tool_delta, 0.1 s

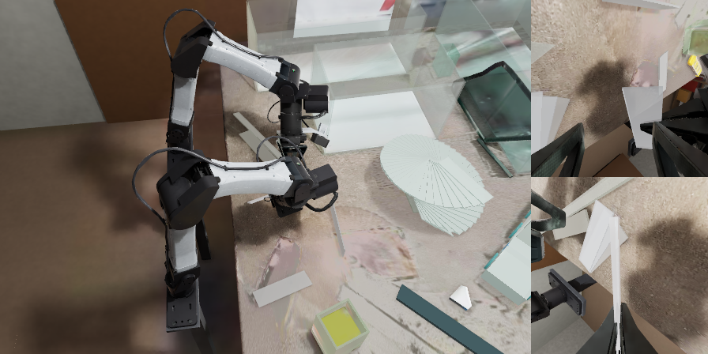R 29 971 638, -21 80 56, 32 60 -74, 3. L 69 954 720, 2 77 -64, 11 -64 -76, 60. Camera 1082, 0 81 58, 100 0 0

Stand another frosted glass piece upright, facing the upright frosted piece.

R510516495489495469497 L502489490513502509499
